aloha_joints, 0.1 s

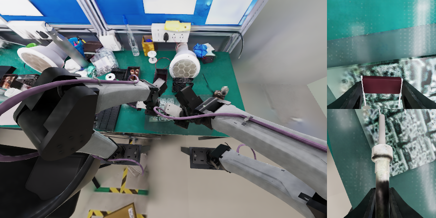R joints 39 76 39 -36 -11 -32, 181 -53 77, 11 33 -94, 95 -31 0, 14. L joints -34 104 56 -42 0 -116, 238 79 18, -1 1 -100, 99 -13 -1, 43. Camera 52 0 563, 35 3 -94, 4 -100 -2
[-0.592, 1.814, 0.970, -0.740, 0.000, -2.032, 0.48, 0.676, 1.327, 0.688, -0.636, -0.194, -0.552, 0.16]

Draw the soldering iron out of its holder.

[-0.592, 1.814, 0.970, -0.740, 0.000, -2.032, 0.00, 0.676, 1.310, 0.726, -0.692, -0.192, -0.547, 0.00]
